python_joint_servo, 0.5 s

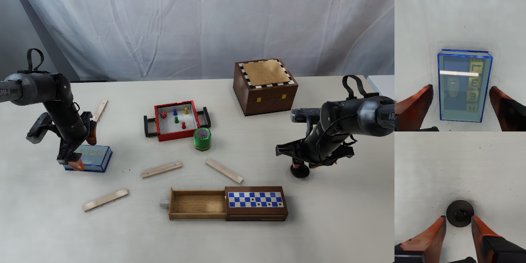R joints 2 94 -43 -2 31 7, 304 -298 55, 25 -3 -97, -9 -100 1, 31. L joints 4 118 -76 -1 56 -87, 370 271 38, -2 0 -100, 99 -11 -2, 81. Camera -75 -37 592, 68 0 -73, -3 -100 -3
right.servo_j([0.028, 1.637, -0.759, -0.036, 0.543, 0.130])
right.gripper.move(0.031)
left.servo_j([0.065, 2.052, -1.325, -0.024, 0.976, -1.520])
left.gripper.move(0.081)

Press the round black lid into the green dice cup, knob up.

right.servo_j([0.028, 1.698, -0.746, -0.042, 0.479, 0.148])
right.gripper.move(0.032)
left.servo_j([0.061, 1.996, -1.383, -0.014, 1.082, -1.525])
left.gripper.move(0.082)
